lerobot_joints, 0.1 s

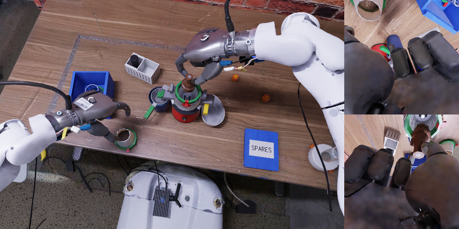R joints -7 -36 -44 -86 -18 40 55, 524 7 235, -13 12 -98, -63 -78 -1, 16, tips -47 -150 228, -46 -175 230, -20 -138 138, 3 -141 131, 16 -149 122. L joints 87 47 -13 -129 36 -11 -30, 385 200 121, -7 -17 -98, 99 -11 -5, 72, tips -79 130 214, -80 214 215, -36 150 119, -14 155 117, 2 161 108. Camera 187 0 810, 36 6 -93, 17 -99 0
{"right_j1.pos": -6.7, "right_j2.pos": -35.6, "right_j3.pos": -43.6, "right_j4.pos": -85.8, "right_j5.pos": -17.8, "right_j6.pos": 40.4, "right_j7.pos": 55.4, "right_grip.pos": 17, "right_thumb_x.pos": -47.1, "right_thumb_y.pos": -150.4, "right_thumb_z.pos": 227.7, "right_index_x.pos": -46.3, "right_index_y.pos": -174.9, "right_index_z.pos": 229.8, "right_middle_x.pos": -20.3, "right_middle_y.pos": -137.9, "right_middle_z.pos": 137.8, "right_ring_x.pos": 2.9, "right_ring_y.pos": -141.1, "right_ring_z.pos": 131.1, "right_little_x.pos": 16.3, "right_little_y.pos": -148.9, "right_little_z.pos": 122.2, "left_j1.pos": 87.0, "left_j2.pos": 46.9, "left_j3.pos": -13.0, "left_j4.pos": -129.1, "left_j5.pos": 36.4, "left_j6.pos": -10.6, "left_j7.pos": -30.3, "left_grip.pos": 76, "left_thumb_x.pos": -79.5, "left_thumb_y.pos": 130.5, "left_thumb_z.pos": 214.4, "left_index_x.pos": -79.7, "left_index_y.pos": 214.2, "left_index_z.pos": 214.6, "left_middle_x.pos": -36.4, "left_middle_y.pos": 150.0, "left_middle_z.pos": 118.7, "left_ring_x.pos": -14.3, "left_ring_y.pos": 155.4, "left_ring_z.pos": 116.9, "left_little_x.pos": 2.1, "left_little_y.pos": 160.6, "left_little_z.pos": 108.4}

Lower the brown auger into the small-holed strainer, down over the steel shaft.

{"right_j1.pos": -6.9, "right_j2.pos": -35.9, "right_j3.pos": -43.4, "right_j4.pos": -86.0, "right_j5.pos": -17.9, "right_j6.pos": 40.2, "right_j7.pos": 55.2, "right_grip.pos": 0, "right_thumb_x.pos": -47.1, "right_thumb_y.pos": -150.3, "right_thumb_z.pos": 227.7, "right_index_x.pos": -46.2, "right_index_y.pos": -174.7, "right_index_z.pos": 229.7, "right_middle_x.pos": -20.3, "right_middle_y.pos": -137.9, "right_middle_z.pos": 137.8, "right_ring_x.pos": 3.0, "right_ring_y.pos": -141.0, "right_ring_z.pos": 131.2, "right_little_x.pos": 16.3, "right_little_y.pos": -148.9, "right_little_z.pos": 122.2, "left_j1.pos": 89.4, "left_j2.pos": 46.7, "left_j3.pos": -12.4, "left_j4.pos": -131.8, "left_j5.pos": 42.3, "left_j6.pos": -8.6, "left_j7.pos": -29.7, "left_grip.pos": 79, "left_thumb_x.pos": -79.2, "left_thumb_y.pos": 131.0, "left_thumb_z.pos": 214.4, "left_index_x.pos": -79.4, "left_index_y.pos": 213.5, "left_index_z.pos": 214.6, "left_middle_x.pos": -36.4, "left_middle_y.pos": 150.0, "left_middle_z.pos": 118.7, "left_ring_x.pos": -14.3, "left_ring_y.pos": 155.4, "left_ring_z.pos": 116.9, "left_little_x.pos": 2.1, "left_little_y.pos": 160.6, "left_little_z.pos": 108.5}
